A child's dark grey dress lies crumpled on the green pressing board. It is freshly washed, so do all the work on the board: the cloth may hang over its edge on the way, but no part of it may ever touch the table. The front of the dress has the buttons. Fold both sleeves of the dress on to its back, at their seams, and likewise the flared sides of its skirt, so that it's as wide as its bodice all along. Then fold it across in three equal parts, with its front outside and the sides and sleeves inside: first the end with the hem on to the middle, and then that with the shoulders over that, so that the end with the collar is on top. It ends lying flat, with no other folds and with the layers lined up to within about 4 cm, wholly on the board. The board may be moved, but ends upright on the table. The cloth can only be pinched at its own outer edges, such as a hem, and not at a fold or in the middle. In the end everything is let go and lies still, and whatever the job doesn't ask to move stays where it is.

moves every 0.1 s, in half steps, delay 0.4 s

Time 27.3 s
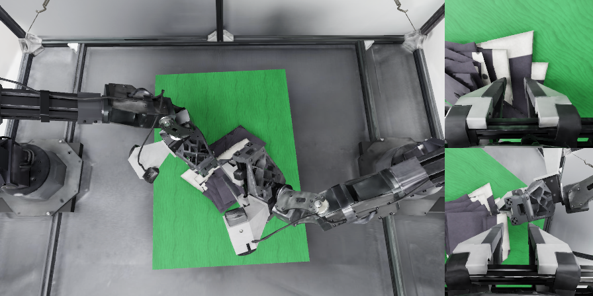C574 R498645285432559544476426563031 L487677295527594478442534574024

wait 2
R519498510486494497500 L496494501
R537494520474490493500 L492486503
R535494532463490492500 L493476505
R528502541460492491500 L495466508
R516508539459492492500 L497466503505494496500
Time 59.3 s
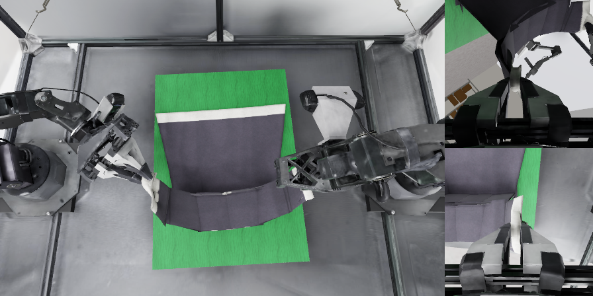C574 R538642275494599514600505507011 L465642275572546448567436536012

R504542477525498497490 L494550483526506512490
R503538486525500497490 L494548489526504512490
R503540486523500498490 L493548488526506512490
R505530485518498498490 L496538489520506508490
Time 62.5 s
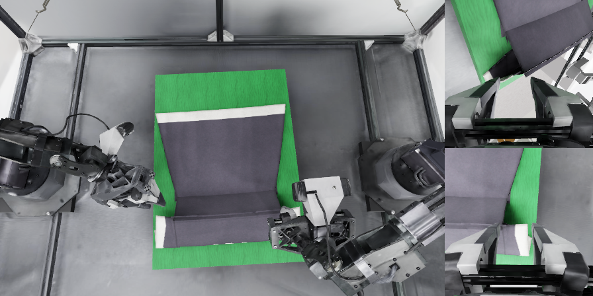C574 R538662266495586551599499511042 L465662266558575469580441507041

R497442499 L484450497
R495448510491502503500 L491456512504500505500
R496468523485504506500 L499474526507496512500
R495484551476512505500 L501492549511490524500
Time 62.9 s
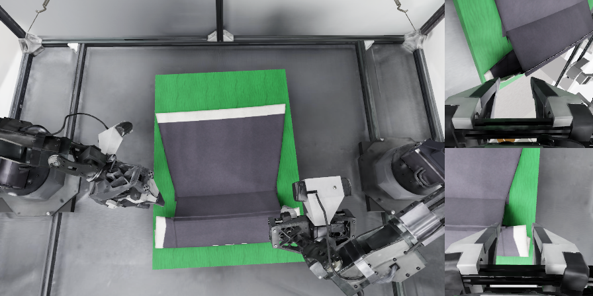C574 R539662266496585552599498510042 L464662267558576469581441507041

R499492573471516502500 L503494567514484531500
R501496585469518503500 L502498576515484535500
R503500584469518503500 L501500578516484537500
R504504581469518503500 L502502580514482538500
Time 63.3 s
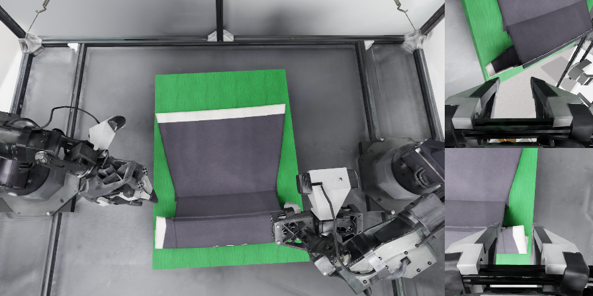C574 R539656268497587548600499509042 L462657268553579471584446507041

R504506581469516503500 L503500582514482538500
R501502555480512503500 L502500557509488524500
R501506555480512503500 L500500558510488522500
R501508559477510502500 L500502564512488526500
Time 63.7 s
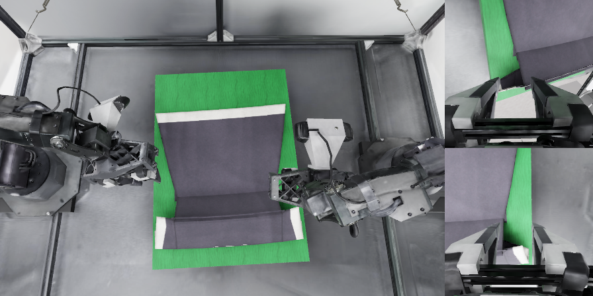C574 R540656282501594533600499499042 L462658280537591482593465511041

R501506559480510503500 L500500558509488524500
R501510568482514504500 L500504564508488523500
R503516565481510505500 L500506568510488522500
R500518570480510503500 L499508573510488522500
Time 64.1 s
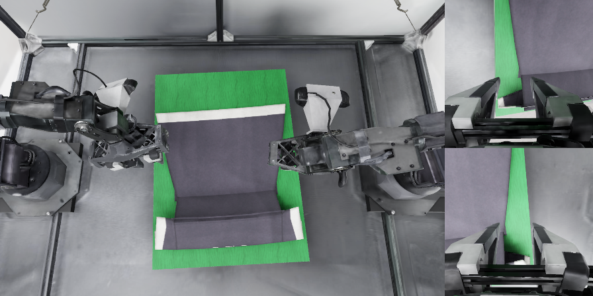C574 R540658292503598520600498493042 L462659290521597490597481516041

R502526576484510502500 L500510575508490516500
R502534574488508502500 L499516577505492513500
R500538575488508502500 L499518579504492511500
R498526554492506503500 L497510556505494507500
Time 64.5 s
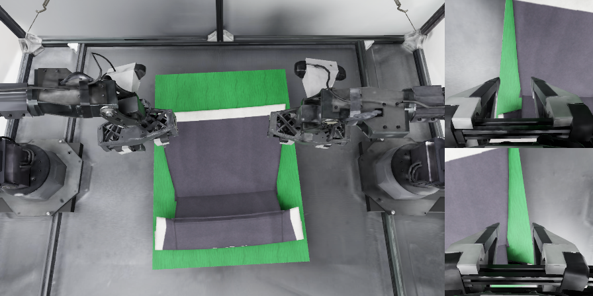C574 R541660303503600508599498487042 L462662301506600497598495521041

R499538543496504501500 L499526543
R495548534 L500540536
R497556533 L498550535
R500548530 L493546532
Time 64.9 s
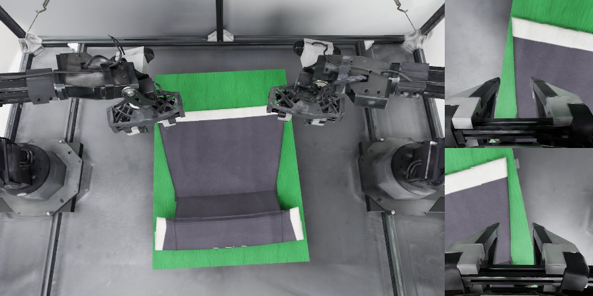C574 R542665315503600501598497482042 L462666313497600499597503526041

R499532522 L493530522
R499526513 L491526512
R498526507 L493524505
R500526504 L492524503
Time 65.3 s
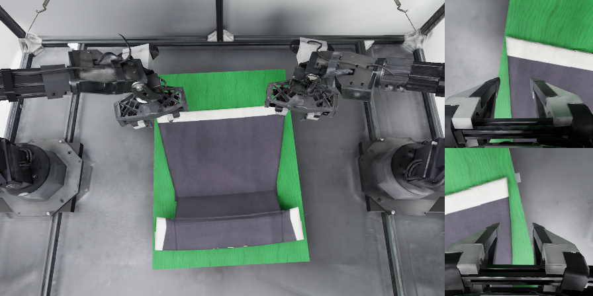C574 R542673321504600500598496482042 L463672318497600500597503526041

R498516505 L493514505
R498512505 L493512505
R498514505 L493514505
R500518504 L491516503
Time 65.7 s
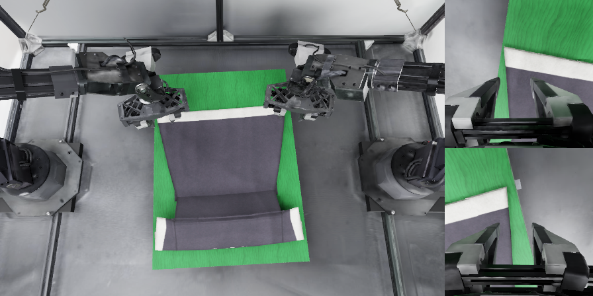C574 R542678322504600500598496482042 L463677320497600501597502526041

R500512504 L491512503
R498512505 L493508505
R498512505 L493512505
R498510507 L491508505
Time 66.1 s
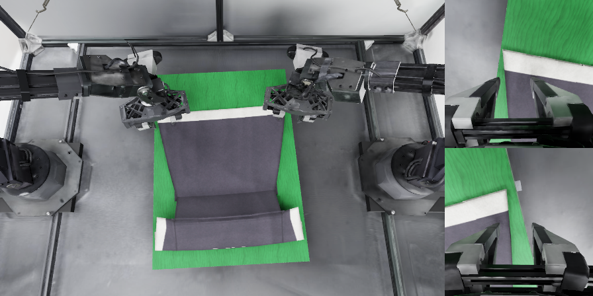C574 R542681322503600500598497482042 L463680320497600501597502526041

R498510505 L491508503
R500510504 L488508502
R500508504 L488506502
R500508504 L488508502
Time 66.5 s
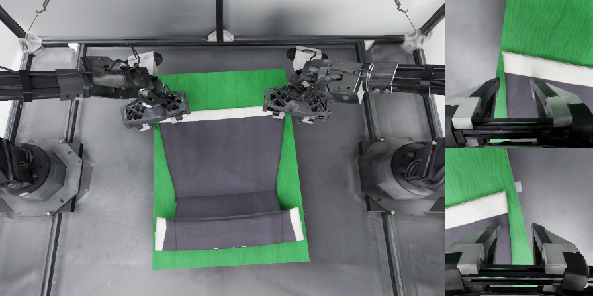C574 R542682322503600500598497482042 L463681320498600501597502526041

R501508504 L488508502
R501508504 L488506502
R501508504 L488508502
R503510503 L488508502
R501510504 L488506502
R501508504 L488508502
R501508504 L490506502
R501508504 L488508502
R501496502 L494496500
R500486500 L500484500
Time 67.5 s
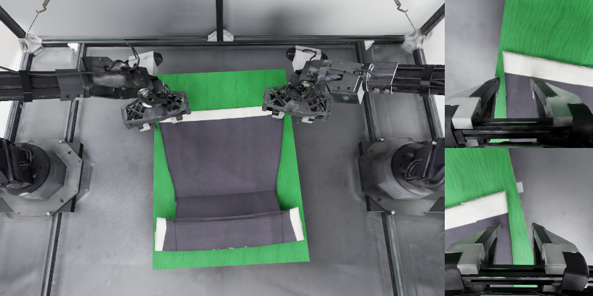C574 R542682322502600500598498482042 L463681320498600501597501526041

R494488502 L497486499
R487488505 L494488500
R478490510 L493490498
R473492512 L492490496
R472492510 L488492496
R477494508 L490492497
R481492507 L492492496
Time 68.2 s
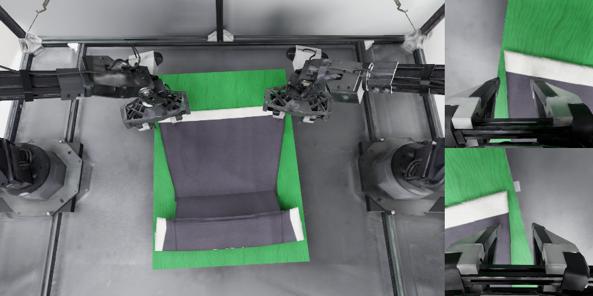C574 R542681322505600499598495482042 L463681320496600500597503526041

R483492506 L495492498
R485492506 L496492500
R485492506 L496492500
R487492505 L496492500
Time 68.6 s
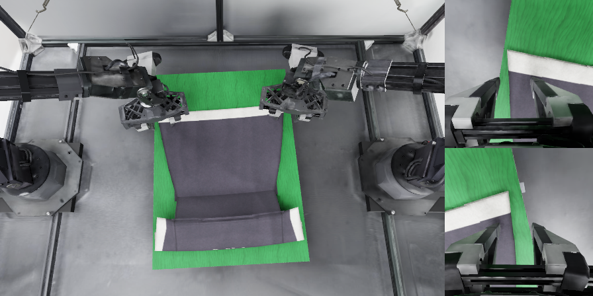C574 R540681323505600499598495482042 L462680320496600500597504526041

R491494503 L497494499
R492496503 L497496499
R496496500
R498498501
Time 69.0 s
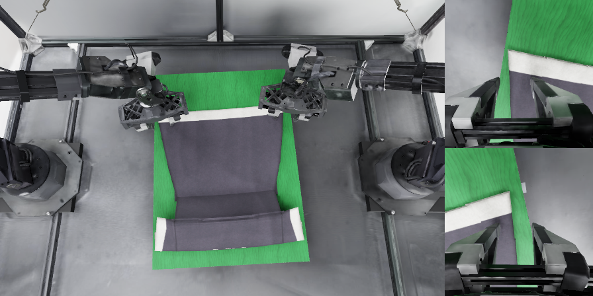C574 R540681323504600499598496482042 L462680320497600500596503526041

hold
hold
hold
R502500499500500500460 L500500500500500500460
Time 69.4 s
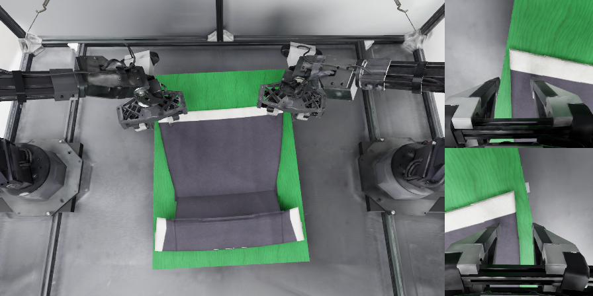C574 R539681324503600500598497482042 L461679320497600501596503526041

R502502499500500500460 L502500499500500500460
R502502499500500500472 L500500500500500500472
R502502499500500500490 L502500499500500500489
R502500499500500500490 L501500502500500500489
R502502499500500500490 L500500500500500500489
hold
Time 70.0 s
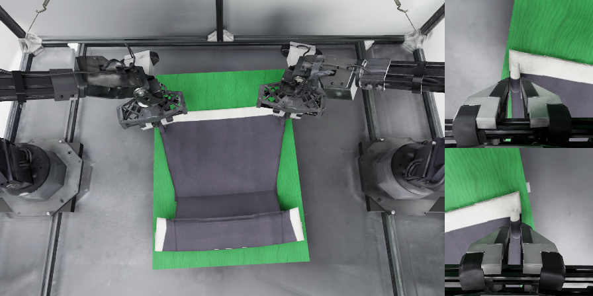C574 R538680324503600500598497482012 L461679320497600501596503526012

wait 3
R504496499508500499490 L502496499509500501490
R503492497516500498490 L499492498516500503490
R499480492529498502490 L500482494529502502490
R498472488537498503490 L499476492539502501490
R499468485543496501490 L500470489542504499490
R500466487543496501490 L502468489544506499490
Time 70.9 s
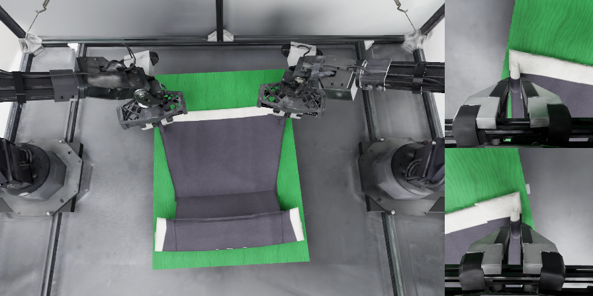C574 R539681324503600502598498481012 L461679320496600504596503527012

R501462485546496502490 L500464489545506501490
R501458487546496502490 L498464488545504501490
R503456484545496501490 L499460485545504501490
R502454482545496501490 L497460486545504501490
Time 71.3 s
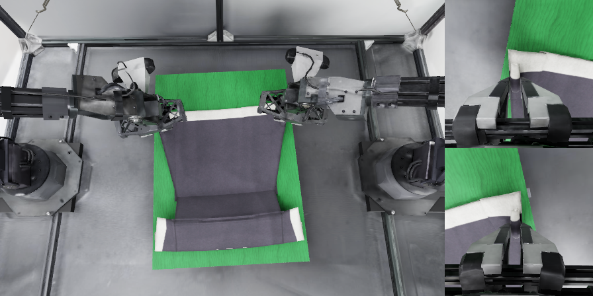C574 R538676322502596527598504480012 L462674317497596528596495527012

R503450480546496502490 L498454482547506500490
R502448476546494502490 L499450479547508500490
R502444471544494503490 L499446475547510500490
R502442471544496503490 L499446475546508498490
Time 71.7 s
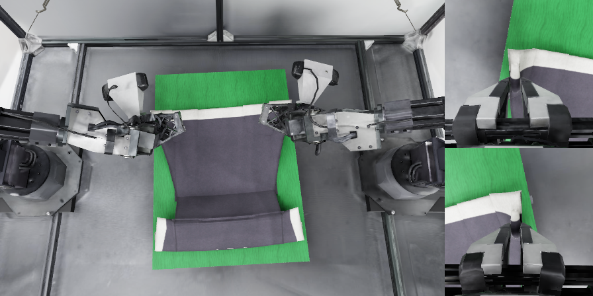C574 R538670320500588548598510482012 L462668315498587550596488525012

R503440469544496503490 L499446473546508498490
R503440467546496504490 L499446468547508500490
R501440463546494504490 L498444467547510500490
R499438462545490507490 L500444464547512500490
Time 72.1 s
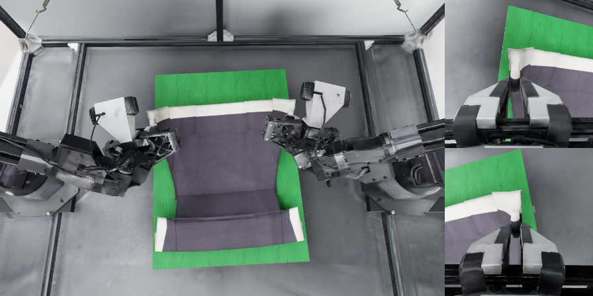C574 R538662316498573568598515487011 L462660310502571571597480517012

R499438458543488508490 L503442463544512499490
R501438455544486509490 L503442461544514499490
R503440456545484507490 L503442461544514497490
R506440457545482507490 L504442460544514497490
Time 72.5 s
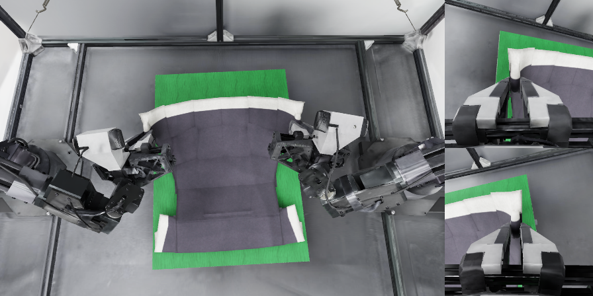C574 R539652310494553584598521494011 L461650304508550586597475506012

R505446462545482507490 L503446463544514499490
R505452466545482507490 L501452468542514499490
R505452468544480505490 L500454470543514501490
R505452466543478506490 L500456470542514504490
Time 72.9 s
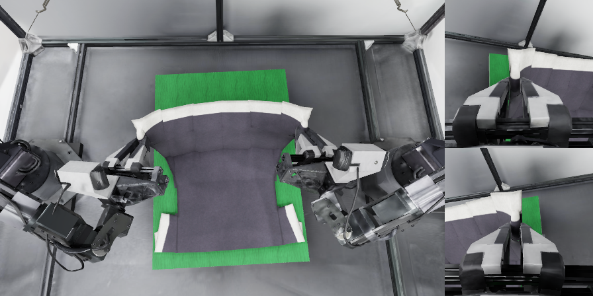C574 R539642303483531594596525509011 L461640297517527595596473491012

R506440459537472503490 L500442466537518503490
R509428456533468503490 L500432460531522503490
R512402453525462504490 L499408456522528501490
R514386450517460505490 L497388456515530501490
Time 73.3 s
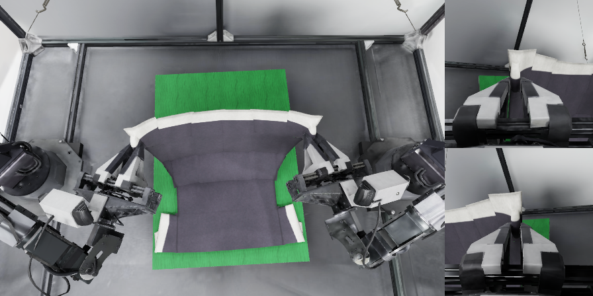C574 R540632297470505595593525528011 L461631290527501596593475475012

R513376448510466505490 L498378454511528500490
R512376446508470505490 L501374451508526497490
R508372442507476506490 L504374447505522496490
R510370439504478505490 L505374445505520496490
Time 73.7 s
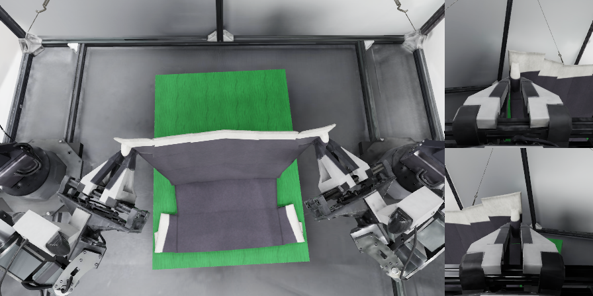C574 R541620291453492588586519547011 L461619284539489591589482459012

R510372435502482506490 L503376439504518499490
R511374432502482506490 L504378435504518499490
R510378424503482508490 L503380427503518497490
R508382418502482506490 L505386421505518496490
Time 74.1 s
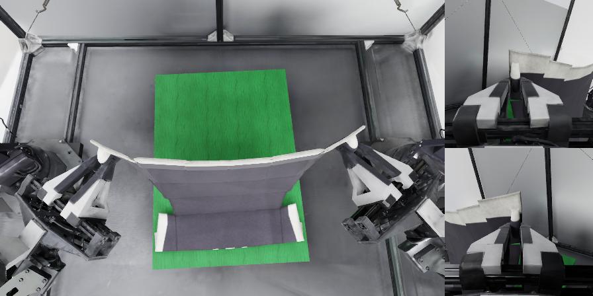C574 R543599282439488578576516563011 L461599275553486584582484445012

R509392407504482505490 L507396410506520498490
R508398399504482505490 L507402404506520498490
R508424401504484505490 L505426404506522498490
R507448404502484506490 L505452409508522497490
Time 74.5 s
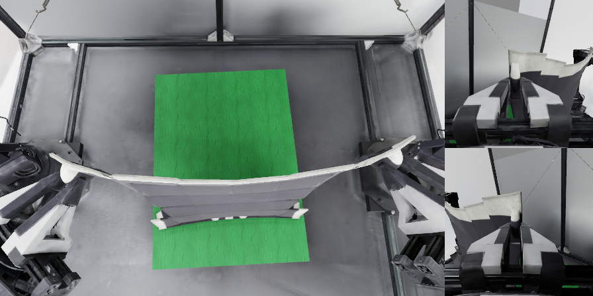C574 R544579271431486571569515571011 L461578264562484577576485436012

R507464408501486504490 L505466411508522499490
R504474437501490504490 L504478441506514500490
R507482438501492504490 L504486441506514498490
R506486430501490504490 L506490430506516500490
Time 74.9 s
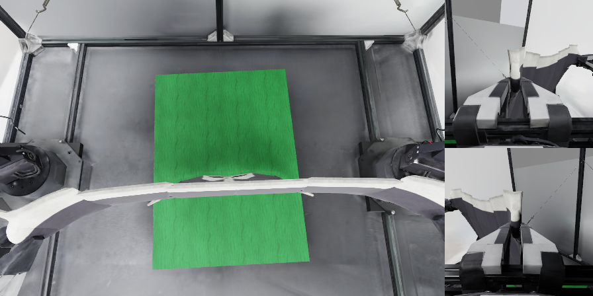C574 R545564255424484563562514577011 L461564248571482568567486427012

R508488418503490503490 L506490419506518500490
R508490435503492503490 L502492435506514498490
R506492447501492502490 L502492448504510499490
R504490454499494503490 L502492454504506499490
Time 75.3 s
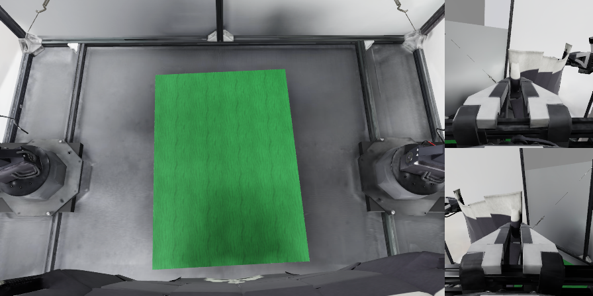C574 R546561244421483559557514581011 L462561237577481560559488420012

R505490456501494502490 L503494456
R507490461 L503494463
R508490469 L502494470502502499490
R507490474500496504490 L502494476
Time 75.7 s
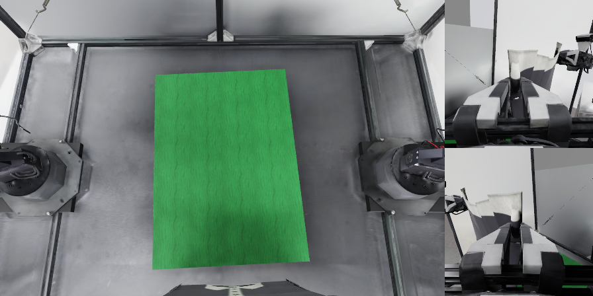C574 R546561233418482554553512584011 L462560226582480553552490415012

R507492478 L502492478502504499490
R505490479 L503492480
R505490479499496503490 L503494480
R506490481 L501494480
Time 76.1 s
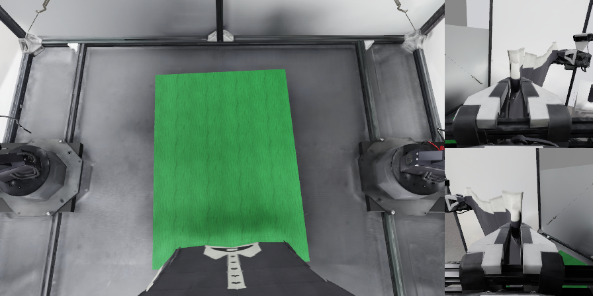C574 R546561227417482553551511585011 L462561220583479552551490415012

R505492485 L501494485
R505492492 L499494492
R505490496 L499494498
R505490496 L500494500
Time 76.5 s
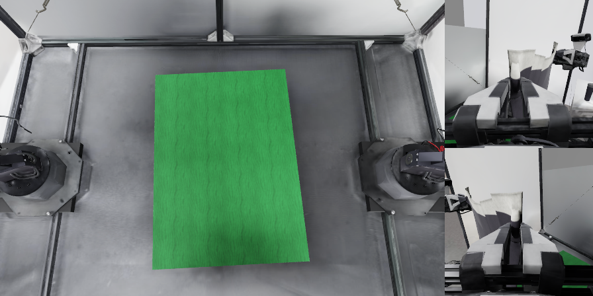C574 R546561224416482551550511586011 L462560217584480551550491414012

R505490496 L499494498
R505492496 L500494500
R504494499 L499494498
R504496499
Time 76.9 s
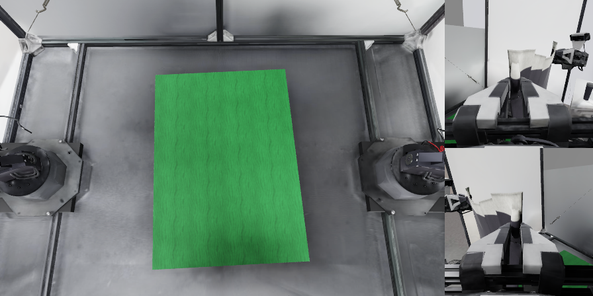C574 R546561223416482551550511586011 L462560216584480550550491414012

hold
hold
hold
hold
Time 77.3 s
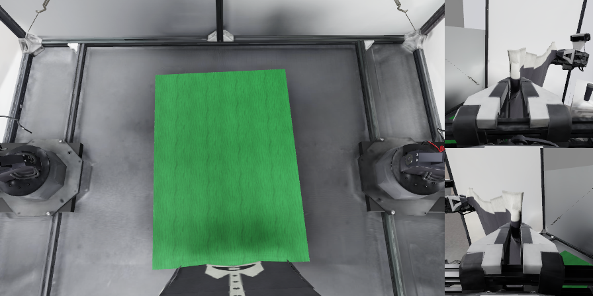C574 R547560223416481551549512586011 L462560216584479550550491414012

hold
hold
hold
hold
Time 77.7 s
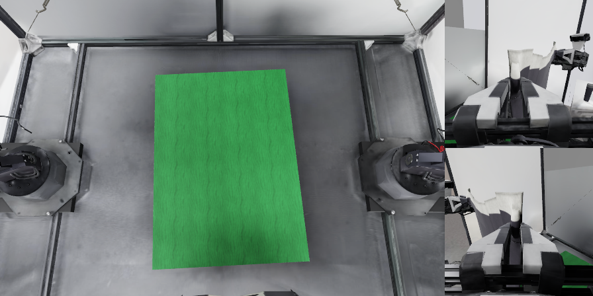C574 R547560223416481551549512586011 L462560216584479550550491414012

hold
hold
hold
hold
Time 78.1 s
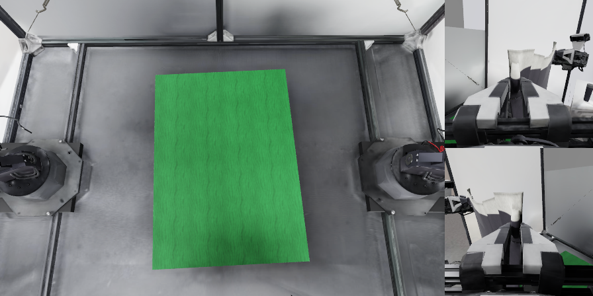C574 R547560223416481551549512586011 L462560216584479550550491414012

hold
hold
hold
hold
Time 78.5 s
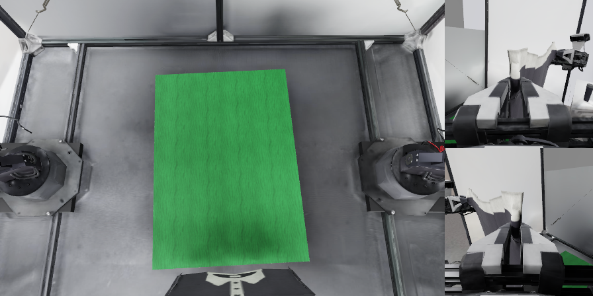C574 R547560223416481551549512586011 L462560216584479550550491414012

hold
hold
hold
hold
